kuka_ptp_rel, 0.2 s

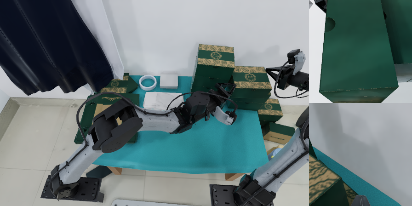R joints -36 117 88 -29 -68 -53, 457 -453 176, 71 63 -32, 65 -76 -7, 0. L joints -61 139 95 41 -7 90, 345 -275 158, 59 -81 -6, -2 5 -100, 95. Camera -84 -34 738, 54 6 -84, 6 -100 -4

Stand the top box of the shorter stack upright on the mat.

R: PTP_REL {A1 -1.66, A2 0.68, A3 2.52, A4 -4.41, A5 -0.75, A6 -3.67}
L: PTP_REL {A1 0.09, A2 1.49, A3 2.62, A4 -0.99, A5 0.15, A6 -0.20}
L: GRIP(95.8)
